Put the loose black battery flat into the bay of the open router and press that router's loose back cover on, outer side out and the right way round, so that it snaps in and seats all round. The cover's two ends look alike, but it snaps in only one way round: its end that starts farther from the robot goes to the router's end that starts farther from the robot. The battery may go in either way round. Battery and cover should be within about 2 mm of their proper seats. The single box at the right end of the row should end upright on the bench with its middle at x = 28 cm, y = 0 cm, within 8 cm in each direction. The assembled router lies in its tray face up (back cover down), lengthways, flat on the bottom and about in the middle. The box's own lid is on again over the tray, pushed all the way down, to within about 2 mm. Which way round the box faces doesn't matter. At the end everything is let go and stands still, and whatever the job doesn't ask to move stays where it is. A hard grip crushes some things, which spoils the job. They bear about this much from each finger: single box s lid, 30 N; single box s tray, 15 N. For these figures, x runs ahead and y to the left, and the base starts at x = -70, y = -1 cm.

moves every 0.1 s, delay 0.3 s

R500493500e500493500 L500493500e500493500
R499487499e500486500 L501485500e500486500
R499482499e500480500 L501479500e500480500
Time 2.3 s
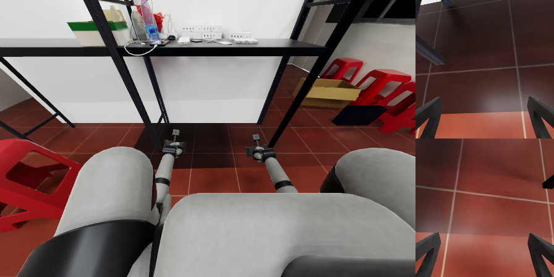C546 R582662380510569571598481505089e574604265 L445655385487565575598519500089e456603267

R499479500e500478500 L500477501e500479500
R500479500e500478500 L500477501e500478500
R499479500e499478500 L500477500e500478500
R499478500e499478500 L500477500e500478500
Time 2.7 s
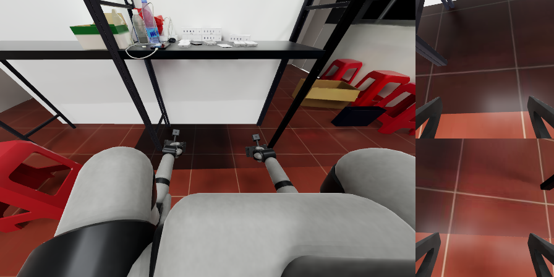C546 R585660385511569571598481504089e576602270 L449652391488565575598519499089e458601273

R499478500e499478500 L500477500e500478500
R499479500e500478500 L500477501e500478500
R499479500e500478500 L500477501e500478500
R500478500e500478500 L500477500e500478500
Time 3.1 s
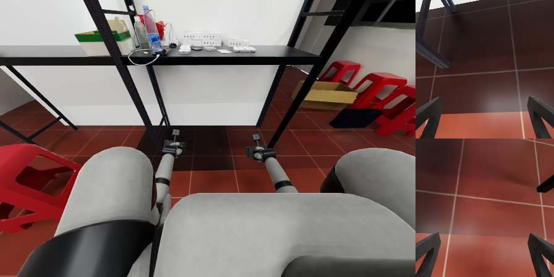C546 R583661380510569571598481505089e576603265 L447653385487565575598519501089e458602267

R499478500e499478500 L500477500e500478500
R499478500e499478500 L500477500e500478500
R499478500e499478500 L500477500e500478500
R499479500e500478500 L500477500e500478500
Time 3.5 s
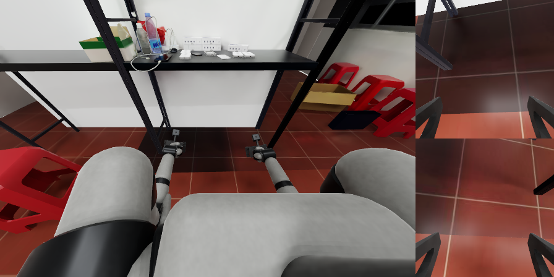C545 R585660381510569571598481505089e577603266 L448653385487565575598519500089e459602268

R499479499e500478500 L500478500e500478500
R500478500e500478500 L500477501e500478500
R500478500e500478500 L500477501e500478500
R499479500e499478500 L500478500e500478500
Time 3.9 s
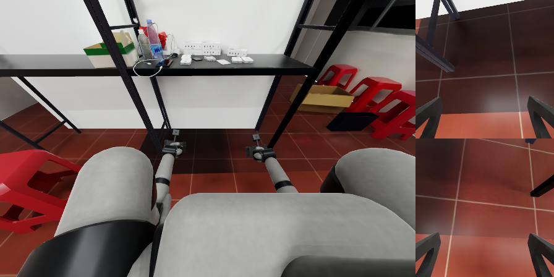C545 R583657384509569571598481505089e576600269 L447650388487565575598519501089e458599270

R499479500e499478500 L501478500e500478500
R499478500e500478500 L501478500e500478500
R499478500e500478500 L500478500e500478500
R500478500e500478500 L499478500e500478500
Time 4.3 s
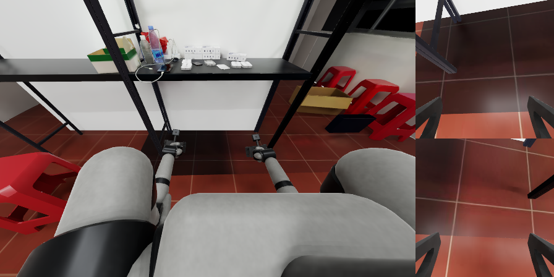C546 R582661382510569571598481505089e574603267 L446653386487565575598519500089e456602268

R500478500e500478500 L499477500e500478500
R500478500e500478500 L500478500e500478500
R499479499e499478500 L501477501e500478500
R499479499e499478500 L501477501e500477500
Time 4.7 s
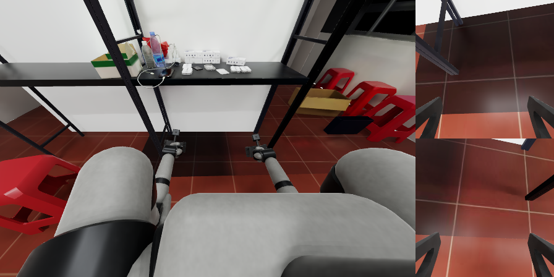C546 R580662380509569571598481506089e574604265 L444655383487565575598519501089e456603266

R500479500e500478500 L500478500e500478500
R500478500e500478500 L500477500e500478500
R500478500e500478500 L500478500e500478500
R500478500e500478500 L500477500e500478500
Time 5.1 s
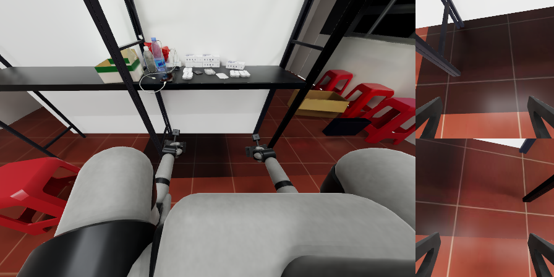C545 R581661385510569571598481505089e573604270 L444654390487565575598519500089e455603272

R500478500e500478500 L500477500e500478500
R499478500e500478500 L500477501e500478500
R499479500e500478500 L500477501e500477500
R500479499e499478500 L500477500e500477500
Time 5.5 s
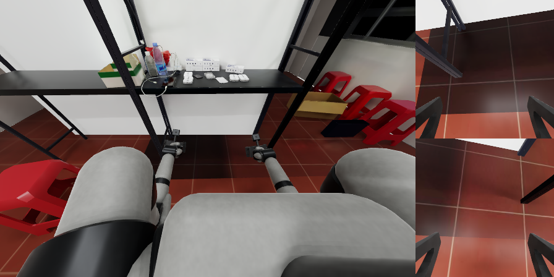C546 R583658381510569571598481505089e575600266 L447651386488565575598519500089e457599268

R499478500e499478500 L500478500e500478500
R499478500e500478500 L500478500e500478500
R500478500e500478500 L500478500e500478500
R500478500e500478500 L500478500e500478500
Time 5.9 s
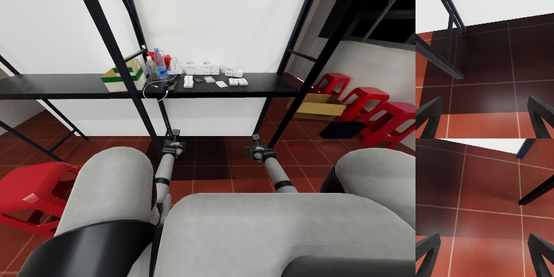C545 R580661382509569571598481506089e573603267 L443653386487565575598519501089e455602268

R499478500e500478500 L501478500e500478500
R500478500e500478500 L500478500e500478500
R500478500e500478500 L500477500e500478500
R499478500e499478500 L500478500e500478500
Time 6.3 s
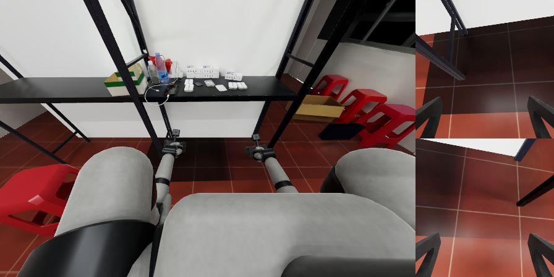C546 R580663378510569571598481505089e572605263 L443656383487565575598519501089e454605265

R499479500e499478500 L500477500e500478500
R500479499e500478500 L500477500e500477500
R500478500e500478500 L500477501e500477500
R500478500e500478500 L500477501e500478500
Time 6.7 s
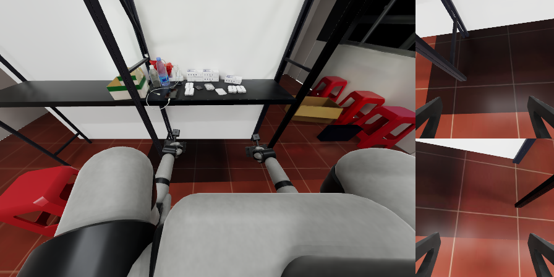C546 R579661380509569571598481506089e573603265 L443653384487565575598519501089e455602266

R499478500e500478500 L500478500e500478500
R499478500e500478500 L500478500e500478500
R500478500e500478500 L500478500e500478500
R500478500e500478500 L500478500e500478500
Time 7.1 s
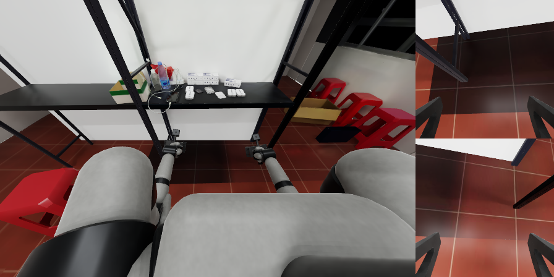C546 R582661380511569571598481504089e573603265 L445654386488565575598519499089e455602268

R499479500e499478500 L500478500e500478500
R499479500e499478500 L500478500e500478500
R500478500e500478500 L500478500e500478500
R500477500e500478500 L500478500e500478500
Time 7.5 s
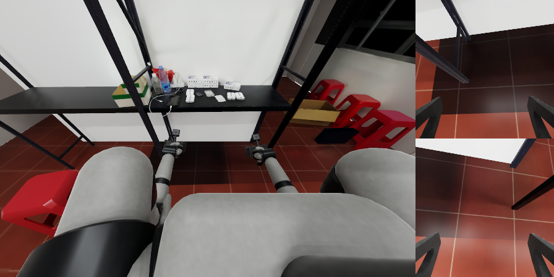C546 R581661380510569571598481504089e573603265 L445653385488565575598519500089e455602267

R500478500e500478500 L500478500e500477500
R499479499e500478500 L500478500e500478500
R499484500e500484500 L499484500e500484500
R500491500e500491500 L500491500e500491500
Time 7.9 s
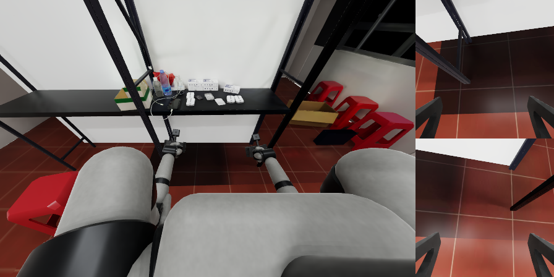C546 R584663381510569571598481505089e576606266 L448656386488565575598519500089e458605268

R500497500e499496500 L500496500e500496500
Re499497500 L499498500e500497500
Re499498500 L499498500e500498500
Re500498500 L500498500e501498500
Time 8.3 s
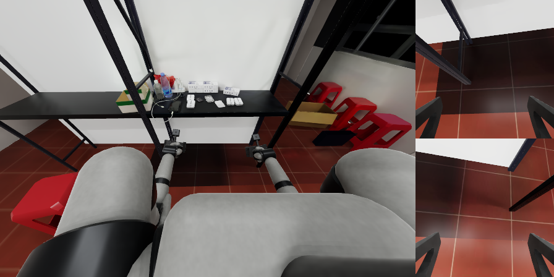C546 R583662379510569571598481505089e575605264 L447655384487565575598519500089e457604266

L500498500
hold
hold
hold
R499492500e500492500 L500492500e500492500
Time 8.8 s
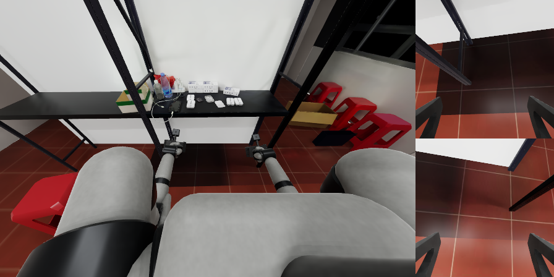C546 R583663379510570571598481505089e575604264 L446655384487565575598519500089e457604266

R500485500e500485500 L500485500e500485500
R500480500e500480500 L500480500e500480500
R500478500e500478500 L500479500e500478500
R500478500e500478500 L500478500e500478500
R500478500e500478500 L500478500e500478500
R500478500e500478500 L500478499e500478500
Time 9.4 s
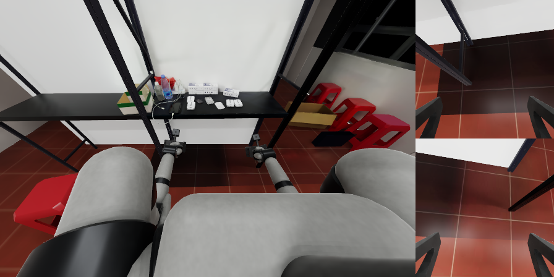C546 R581662381510570571598481505089e574604266 L445654386487565575598519500089e456604268

R500478500e500478500 L499478499e500478500
R500478500e500478500 L499478500e500478500
R500478500e500478500 L500479500e500478500
R500478500e500478500 L500479500e500478500
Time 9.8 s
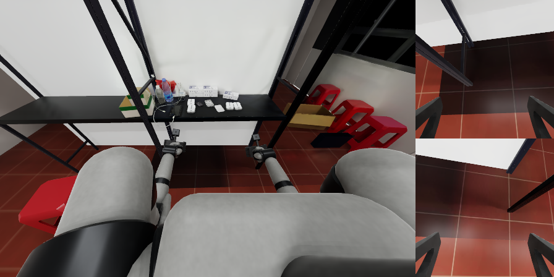C546 R583660381510570571598481505089e575602266 L446652385487565575598519500089e457601267

R500478500e500478500 L500480499e500478500
R500477500e500478500 L500480499e500478500
R500477500e500478500 L500479499e500478500
R500478500e500478500 L499479499e500478500
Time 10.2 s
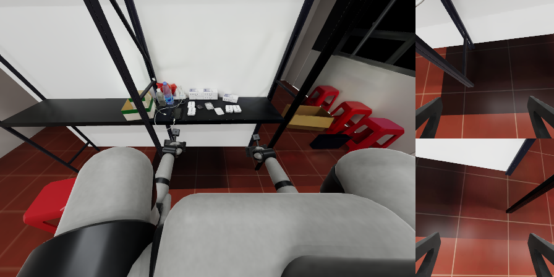C545 R583659383510570571598481504089e575601268 L447651388488565575598519500089e457601270

R500481499e500480500 L499482499e500480500
R500488499e500487500 L500488500e500487500
R500494500e500494500 L500495500e500494500
Re500498500 Le500498500
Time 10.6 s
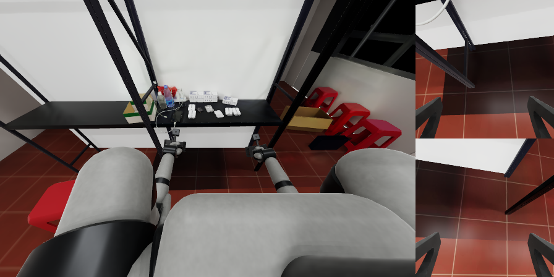C545 R584660381510569571598481505089e576603266 L448652386488565575598519500089e458603268

Re500499500 Le500500500
Re500500500 Le500500500
hold
hold
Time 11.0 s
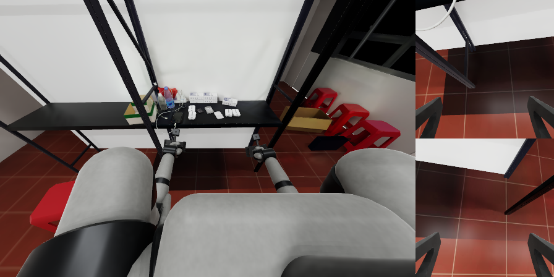C547 R585660380510569571598481504089e577603265 L449653386488565575598519500089e459602268

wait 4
R493492492496489498500 L500493491496511502500
R487485483492478496500 L501488482492521504500
R486480479491472495500 L497483478491525506500
R489483477490473495500 L497485476490525506500
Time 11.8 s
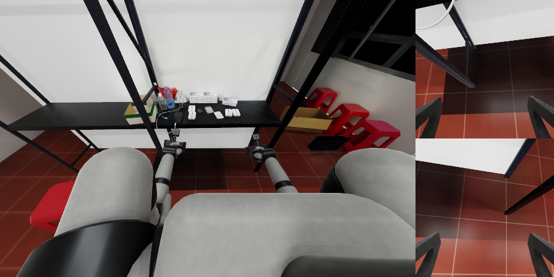C547 R584660379509570571598481506089e578602264 L449653385490566575598519497089e456601267

R488482477490473495500 L501487475489526505500
R487480479491473495500 L499486476489526505500
R488480479491473495500 L498483478490526506500
R488480479491473495500 L500480479491526506500
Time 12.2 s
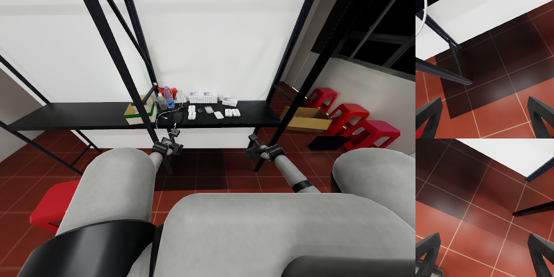C547 R577653370486580559585479548089e596594261 L449647376512576564588522458089e438593262

R488479480491472494500 L502480479491527505500
R488478481492472494500 L501482479491527505500
R489477481492472495500 L500482478491527505500
R489477481492473495500 L500481478491526505500
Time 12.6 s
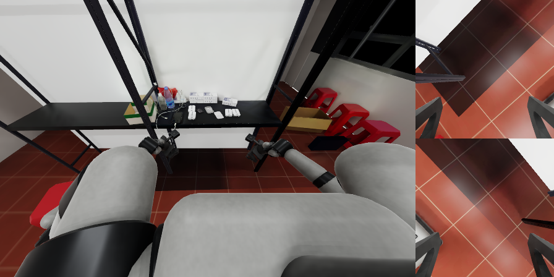C547 R571647362473587542563484576089e608581262 L449642367524584548569520430089e424580261

R488478481492473494500 L499481479491526506500
R486478481492472495500 L499481479491527506500
R483477481495472495500 L501482479492527506500
R482478482498473494500 L500483479494526506500
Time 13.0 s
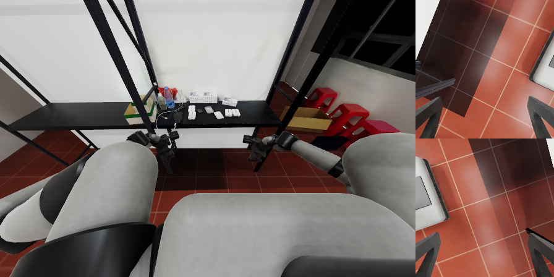C547 R566640353467593518529492595089e614567267 L450637358533591525538511408089e416566262

R476479480501472495500 L503484478497526506500
R474479480503471495500 L505483477499527506500
R474480480504471495500 L511483477501528505500
R474480480504472495500 L511483477503527506500
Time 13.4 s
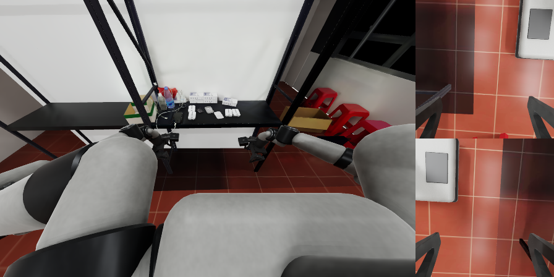C547 R558632345471596500490497599089e616559270 L450630350532595504501503400089e413556263

R474480480504472495500 L512484476504527506500
R473479480505471495500 L511484476504528505500
R472479480505471495500 L510485476504528505500
R471479480505471495500 L511484477504528505500
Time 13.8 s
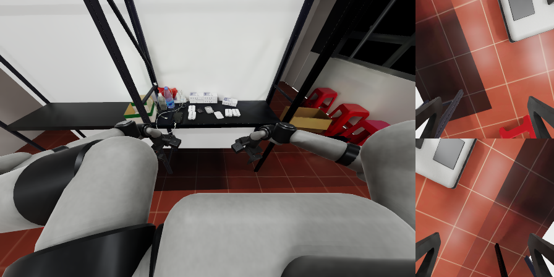C547 R547625337479598494451494587089e616555272 L454624341524597496464505407089e411547262

R471480481505471495500e491483517 L512483478505528505500
R471480481505471496500e489479519 L512483479505527505500
R473477485506472496500 L512483478505527505500
R475478488506474495500 L512483479505528505500
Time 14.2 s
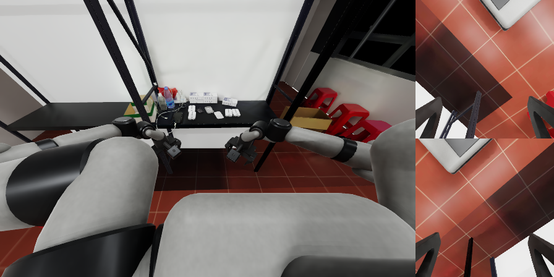C547 R536618329488599493420494560089e614553276 L459618332516598493431506428089e410539261

R476483483504476495500e485484519 L511482480505527505500
R478485484503478497500e485478518 L511483481505526505500
R485486493504484497500 L510485483504523504500
R488489496503489499500 L509487485504520504500
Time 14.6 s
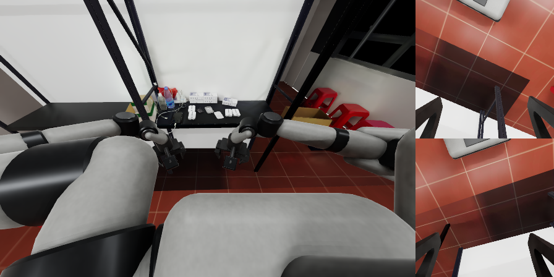C547 R526610322496600496403497526089e609547283 L464613323507600494409504460089e410532260

R492495494501493499500e493482507 L507490489503515503500
R499499497500497499500e494478505 L506491491502512502500
R500497503 L502495496502507501500
R499497503 L502496499501503500500
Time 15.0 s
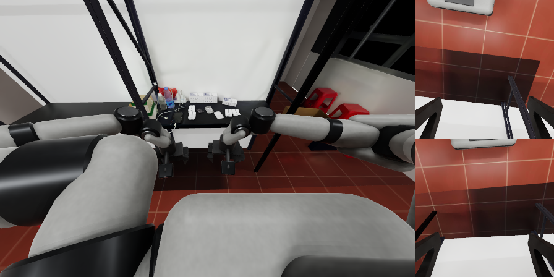C547 R520606318499600500400499505089e605542288 L468608316501600498401501488089e410527259

L502497500
L502498499
L502499498
L501499499
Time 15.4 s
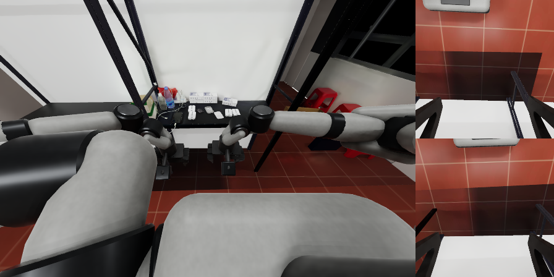C547 R520605318500600501400500504089e604537289 L468606315499600500400499496089e410525259

L502499499
hold
hold
hold
B505500499
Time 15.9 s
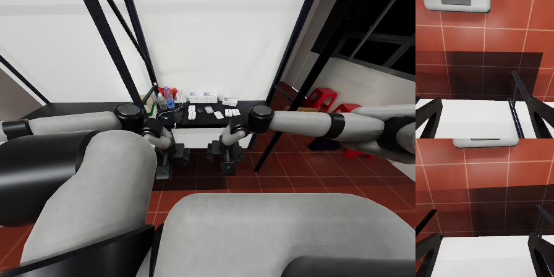C547 R519606318500600500400500504089e604538289 L468606315500600500400500496089e410526259

B510499499
B515499500
B518498500
B519498500
B519497500
B519497500
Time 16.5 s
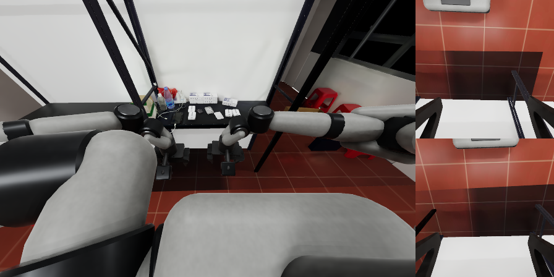C545 R520607322500600500400500501089e606539295 L469607318500600500400500494089e413527261

B518497500
B518497500
B518497500
B519497500
